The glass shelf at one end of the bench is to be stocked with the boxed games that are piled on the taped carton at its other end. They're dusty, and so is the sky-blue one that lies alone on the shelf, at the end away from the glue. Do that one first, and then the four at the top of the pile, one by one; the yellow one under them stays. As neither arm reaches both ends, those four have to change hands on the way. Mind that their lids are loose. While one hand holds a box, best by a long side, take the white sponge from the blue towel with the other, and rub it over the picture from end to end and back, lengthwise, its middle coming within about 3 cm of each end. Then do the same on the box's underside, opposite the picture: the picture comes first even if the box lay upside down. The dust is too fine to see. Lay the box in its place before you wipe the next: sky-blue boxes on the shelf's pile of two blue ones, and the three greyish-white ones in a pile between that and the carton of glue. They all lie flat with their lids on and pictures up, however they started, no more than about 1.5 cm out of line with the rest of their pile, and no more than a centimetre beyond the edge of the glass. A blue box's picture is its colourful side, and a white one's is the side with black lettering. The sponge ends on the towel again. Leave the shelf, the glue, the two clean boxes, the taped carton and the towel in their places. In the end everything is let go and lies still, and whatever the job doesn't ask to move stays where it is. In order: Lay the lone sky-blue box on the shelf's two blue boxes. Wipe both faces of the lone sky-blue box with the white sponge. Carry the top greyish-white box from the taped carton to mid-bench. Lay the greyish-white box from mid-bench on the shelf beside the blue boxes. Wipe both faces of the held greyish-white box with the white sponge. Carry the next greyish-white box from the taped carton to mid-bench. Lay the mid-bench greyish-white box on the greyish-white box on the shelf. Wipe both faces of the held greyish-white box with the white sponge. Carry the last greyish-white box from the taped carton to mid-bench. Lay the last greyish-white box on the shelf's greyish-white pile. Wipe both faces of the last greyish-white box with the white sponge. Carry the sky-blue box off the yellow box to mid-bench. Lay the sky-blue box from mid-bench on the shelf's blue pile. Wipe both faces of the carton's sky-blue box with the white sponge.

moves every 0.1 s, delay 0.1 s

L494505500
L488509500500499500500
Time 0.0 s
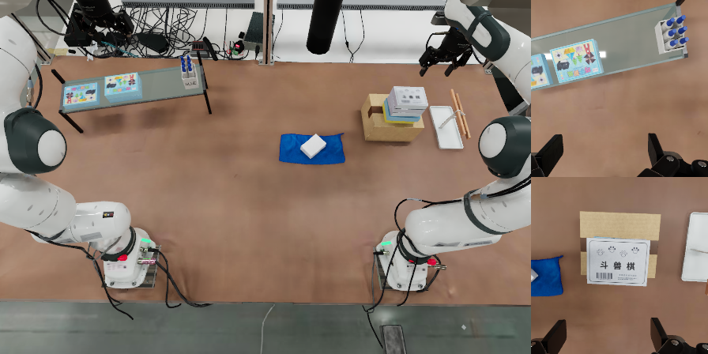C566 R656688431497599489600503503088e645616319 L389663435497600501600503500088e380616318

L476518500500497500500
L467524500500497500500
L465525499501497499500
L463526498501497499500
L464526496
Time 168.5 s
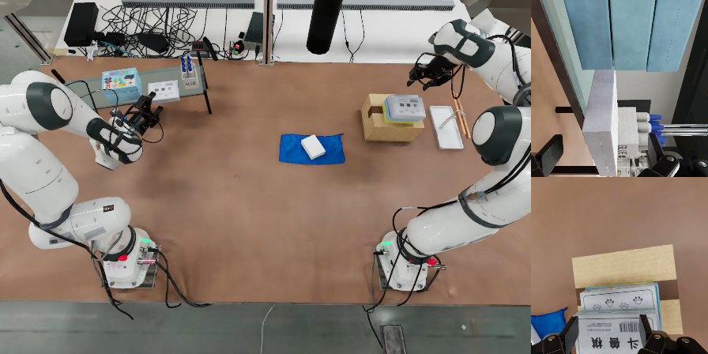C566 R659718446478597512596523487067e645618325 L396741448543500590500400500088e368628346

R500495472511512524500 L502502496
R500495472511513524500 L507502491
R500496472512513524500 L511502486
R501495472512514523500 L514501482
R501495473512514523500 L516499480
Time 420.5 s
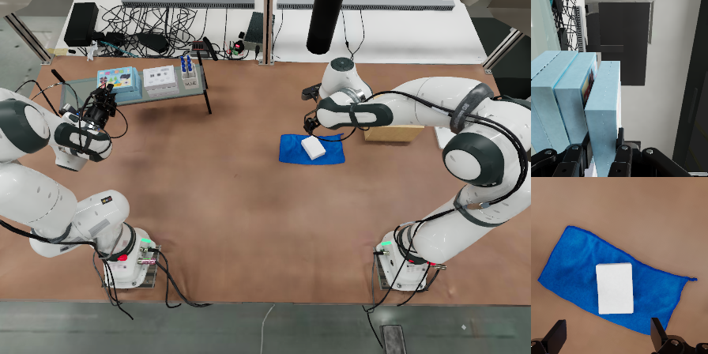C566 R564745411499600500590501543088e624620325 L359719443522500598498400500026e370617320

L500507502
L501504501
L501503500
L501502500
L501502500
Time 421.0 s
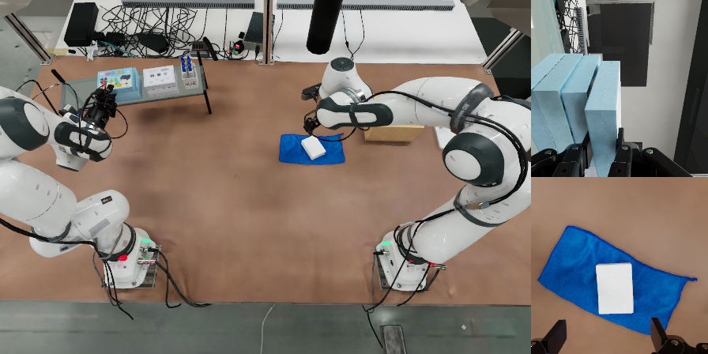C566 R564745411499600500590501543088e624620325 L358721443522500598499400500026e369617322

L501502500
L502502500
L502502500
L502502500
L502501500
L502501500
L502501500
L502501500500501501540
L502501500500501501540
L502501499500501501540
L502501499500501500540
L502503499499501500540
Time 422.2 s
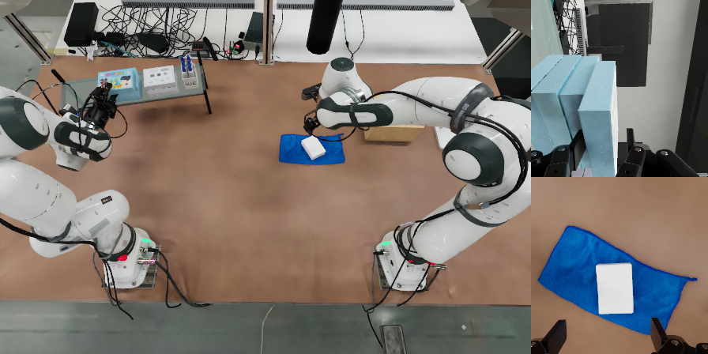C566 R564745411499600500590501543088e624620325 L358721444522499598500400499053e369617322

L503503499499501500529
L503504499499501500516
L503504499
L503504499
L503504499
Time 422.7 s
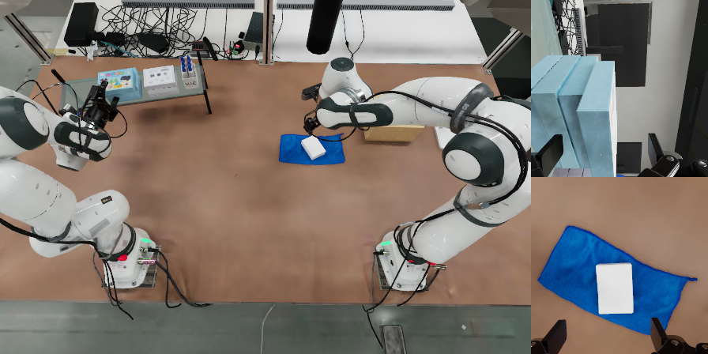C566 R564745411499600500590501543088e624620325 L358721444522499598500400499088e369617322

L503504499
L502503499
L502503499
L501502499
hold
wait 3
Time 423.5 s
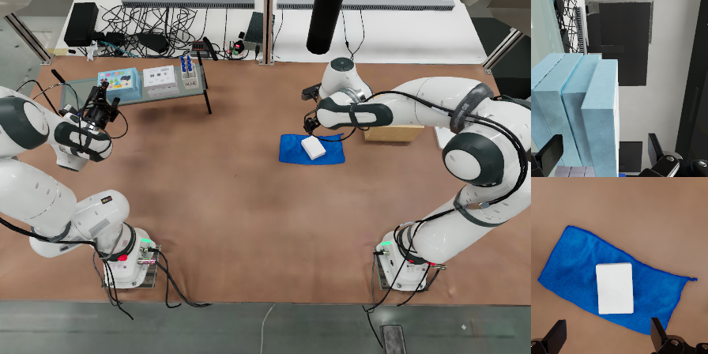C566 R564745411499600500590501543088e624620325 L358721443522500598499400500088e368618323

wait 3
L502500498
L503500496
L507500491
L510500485
L513499481
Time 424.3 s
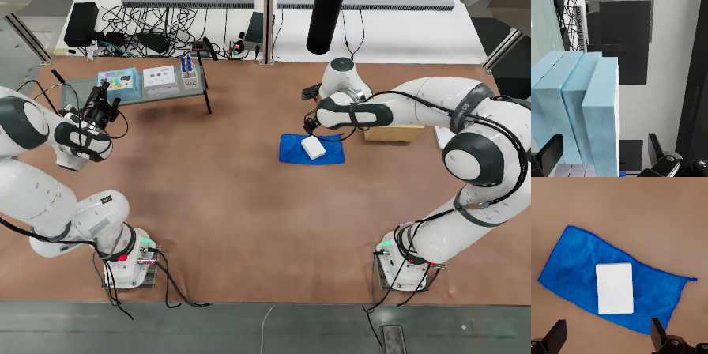C566 R564745411499600500590501543088e624620325 L359722443523500597500400500088e368618323

L514497478
L512492480
L510489481
L508487482
L508487483
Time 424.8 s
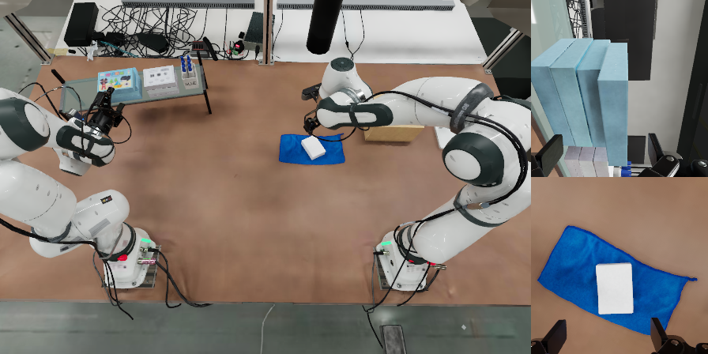C566 R564745411499600500590501543088e624620325 L363724439524502597500400502088e369617322

L508488483
L506488486
L505489487502497500500
L505489487502497500500
L504489489502497500500
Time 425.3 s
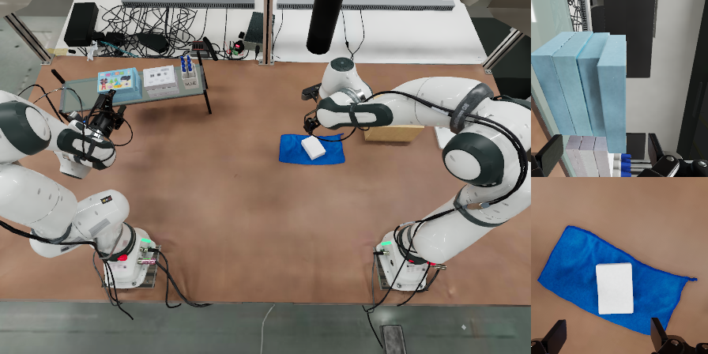C566 R564745411499600500590501543088e624620325 L365724436525502597500400502088e371616319

L502489490502497500500
L501488492502497500500
L501488493502497500500
L500488493502497500500
L501489493502497500500
L501489493502497500500
L501490493502497500500
L501489493502497500500
L501489493502497499500
L501489493502497499500
L501489493502497499500
L500490493501497499500
L500490493501497500500
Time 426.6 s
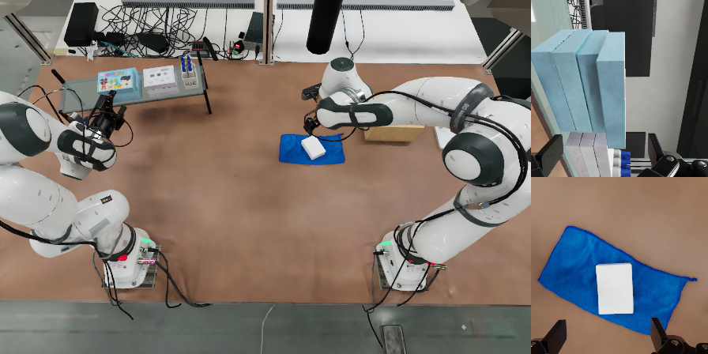C566 R564745412499600500590501543088e624620325 L366724435525502597500400502088e372616319

L500490494501497500500
L500491495501497499500
L499492496501497499500
L500493496501497499500
L499494497501497499500
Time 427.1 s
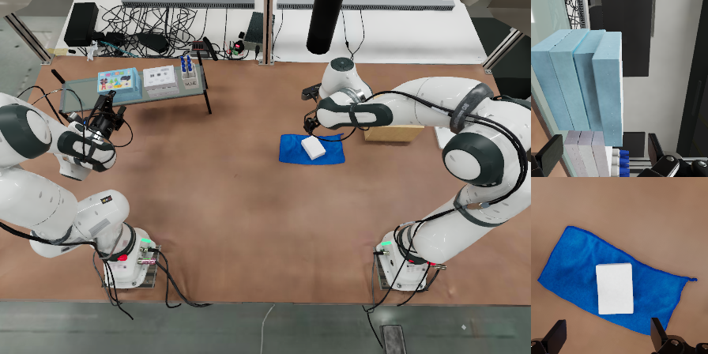C566 R564745412499600500590501543088e624620325 L366723434525501597501400501088e372616317

L500494497501497499500
L500494497501497499500
L500494497501497499500
L500493497501497499500
L500493497
L501494497
L501494497
L501495498
L501495498
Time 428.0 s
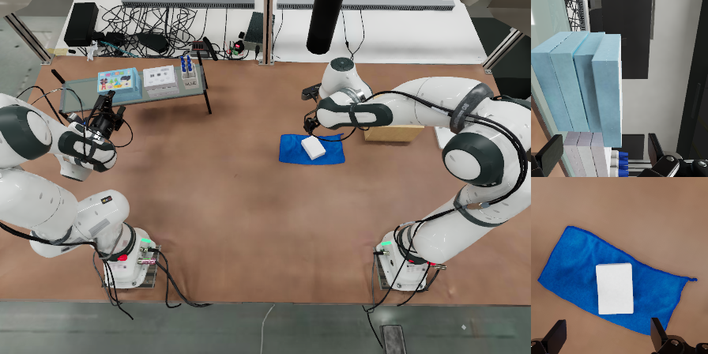C566 R564745412499600500590501543088e624620325 L366722434524501597500400501088e373616317

L501495498
L501495498
L501495498
L501495498
L502496498
L501497498
L500498499
hold
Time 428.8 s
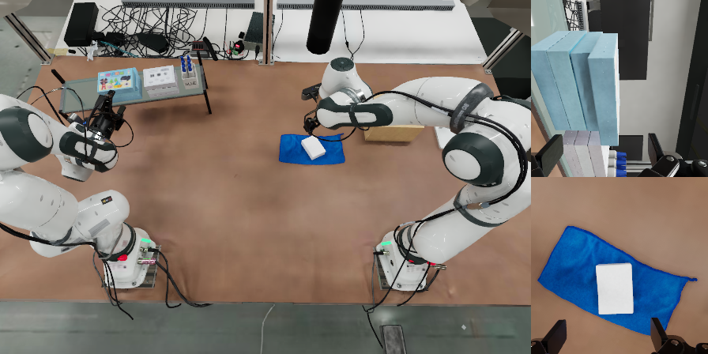C566 R564745412499600500590501543088e624620325 L366721433523500597500400500088e374615315

hold
hold
hold
L499501501500500500460
L499501501500500500460
L498501503500500500460
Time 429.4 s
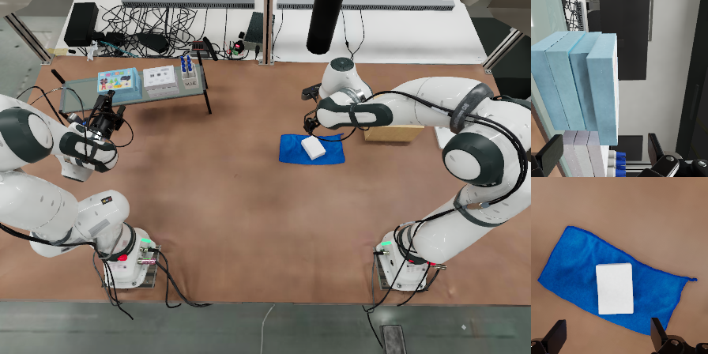C566 R564745412499600500590501543088e624620325 L366721433522500597500400500080e374615315

L498501504500500500460
L497502505500500500460
L497502506500500500460
L496502507500500500464
L496503509500500500480
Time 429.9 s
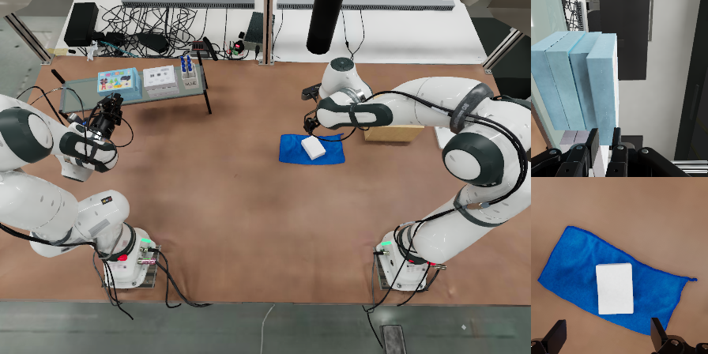C566 R564745412499600500590501543088e624620325 L366721433522500597500400500014e374615315

L495503510500500500491
L495504510
L495505510
L496506510
L496506509
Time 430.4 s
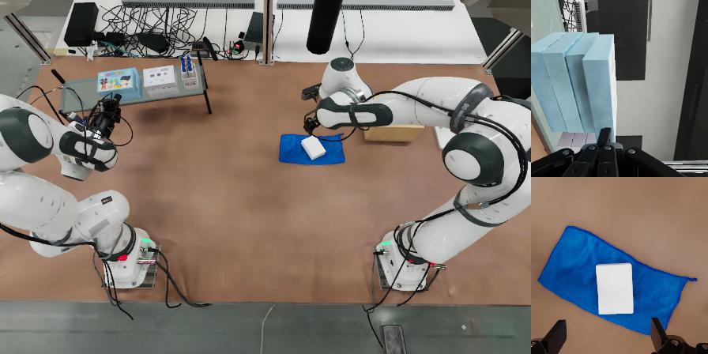C566 R564745412499600500590501543088e624620325 L366720434522499597500400499000e374615315

L496507509
L496507508
L496508508
L496508508
L496508508
L496508508
L496508508
L496508508
L497507506
L498506504
L499504502
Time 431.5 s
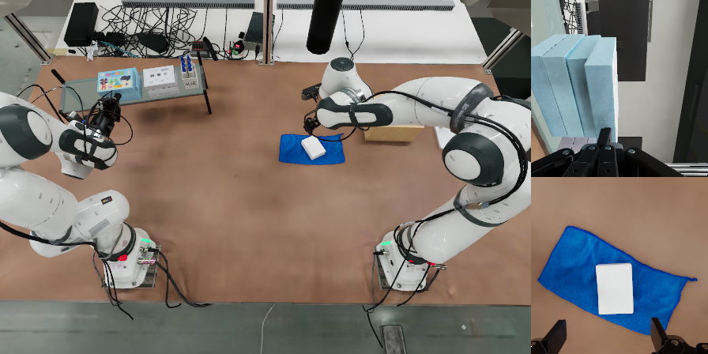C566 R564745412499600500590501543088e624620325 L365721436522500598500400500000e373616317

L500502501
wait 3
L500501502
L500501503
L499501508
L498501512
L497501515
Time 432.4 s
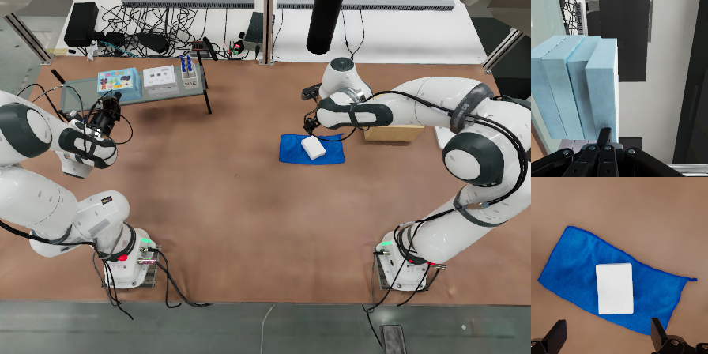C566 R564745412499600500590501543088e624620325 L364721437522499597500400499000e372616318

L497502516
L497503514
L498503513
L498503512
L498503512
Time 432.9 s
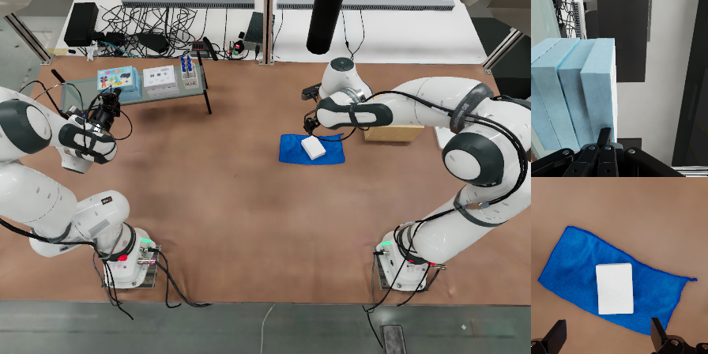C566 R564745412499600500590501543088e624620325 L364721442523499597500400499000e371617321

L498503509
L498503508
L498502508
L499502506
L499502505
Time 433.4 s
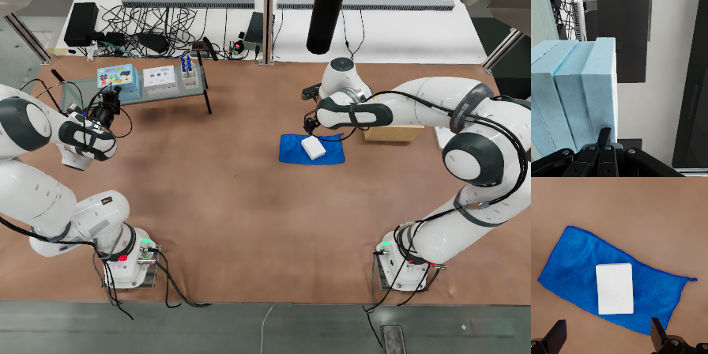C566 R564745412499600500590501543088e624620325 L363721444523499597500400499000e370617323

L500502503
L500502502
L500502502
L500502502
L500502502
L500502502
L500502502
L500501502
hold
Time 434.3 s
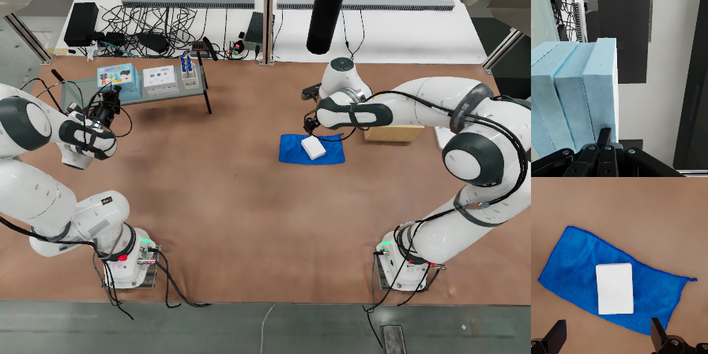C566 R564745412499600500590501543088e624620325 L363721445523500597500400500000e369618323

hold
hold
hold
L503498494499500499540
L504495488500500499540
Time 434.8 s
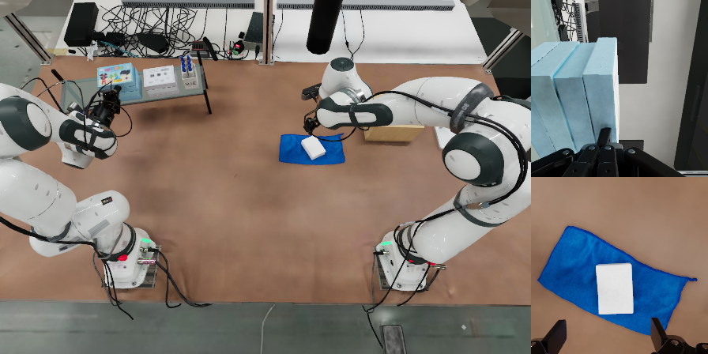C566 R564745412499600500590501543088e624620325 L363721445522500597500400500000e370617323

L511485478500500499540
L518475467500500499540
L529463464500500500534
L538454464500500500521
L536455469501500500509
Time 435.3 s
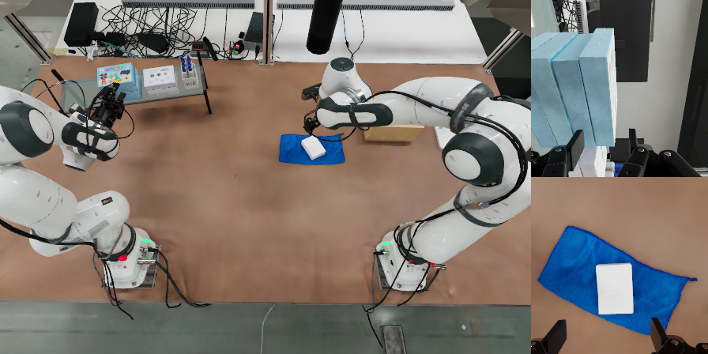C566 R564745412499600500590501543088e624620325 L367719442522501598500400501055e374616318

L530460473
L517473478
L506484482
L501492486
L499495489
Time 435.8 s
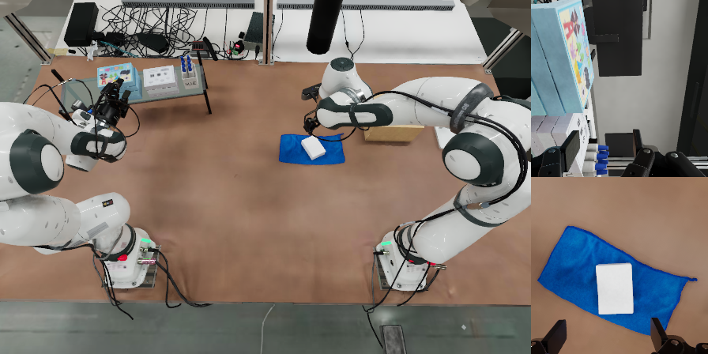C566 R564745412499600500590501543088e624620325 L376709437523501597501400500059e384614302

L499495490
L499495491
L499494491
L499494491
L499494491
L499494491
L499494491
L499494491
L499494492
L499495494
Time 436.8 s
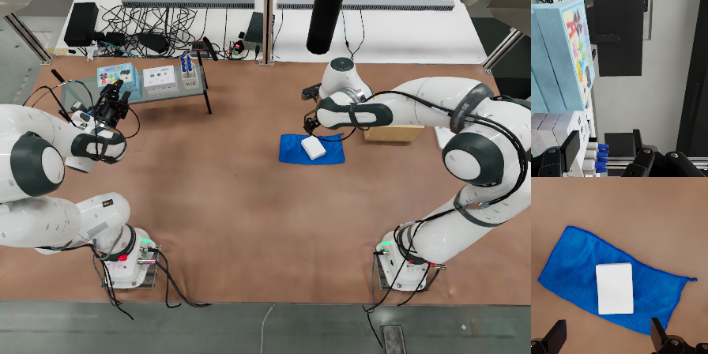C566 R564745412499600500590501543088e624620325 L376709436522501597500400501059e384614301

L499497497
hold
hold
L499502502
L499502503
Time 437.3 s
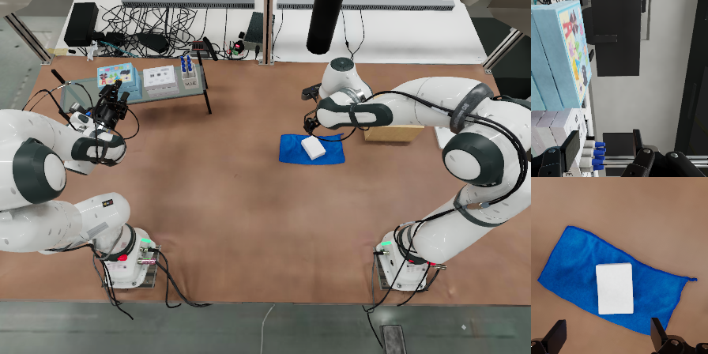C566 R564745412499600500590501543088e624620325 L376707434522500598500400500059e386614298

L499502503
L499502503
L499502503
L499502503
L499502503
L499502503
L499502503
L500502503
L500502503
L500502503
L500502503
L500502503
L500502503
L500502503
L500503502
L500503502
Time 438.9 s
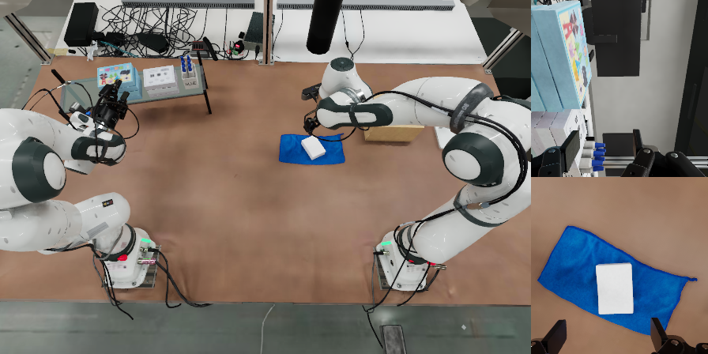C566 R564745412499600500590501543088e624620325 L376707434522500598500400500059e386614298

done
